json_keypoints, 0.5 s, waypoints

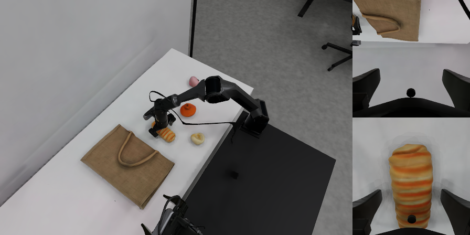R 373 -43 26, 0 0 -100, 16 99 0, 99. L 109 303 306, 87 -4 -50, 2 100 -4, 99. Camera 13 324 1021, 30 -41 -86, -81 -59 0
{"right": {"points": [373.5, -43.9, 145.6, 363.9, -102.4, 25.4, 382.4, 15.5, 25.7]}, "left": {"points": [5.0, 308.0, 365.8, 110.3, 363.0, 303.7, 107.5, 243.7, 308.0]}}

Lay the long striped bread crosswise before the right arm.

{"right": {"points": [373.1, -44.2, 140.0, 363.8, -101.2, 19.8, 381.7, 13.6, 20.1]}}
